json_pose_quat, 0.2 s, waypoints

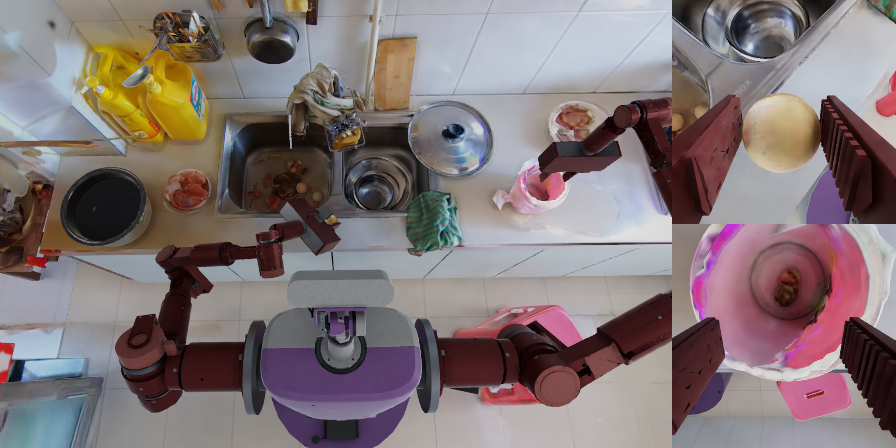R 489 -617 186, 0 0 -100, 0 -100 0, 58. L 394 20 124, 39 -48 -78, -77 -63 0, 37. Camera 12 2 1221, 32 0 -95, -2 -100 -1
{"right": {"position": [0.489, -0.617, 0.186], "rotation": [0.002, -1.000, 0.001, 0.002], "gripper": 0.058}, "left": {"position": [0.394, 0.020, 0.124], "rotation": [0.142, 0.853, -0.404, 0.297], "gripper": 0.037}}

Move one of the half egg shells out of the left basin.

{"right": {"position": [0.488, -0.617, 0.183], "rotation": [-0.003, -1.000, -0.001, 0.004], "gripper": 0.057}, "left": {"position": [0.394, 0.020, 0.044], "rotation": [0.143, 0.855, -0.404, 0.292], "gripper": 0.035}}
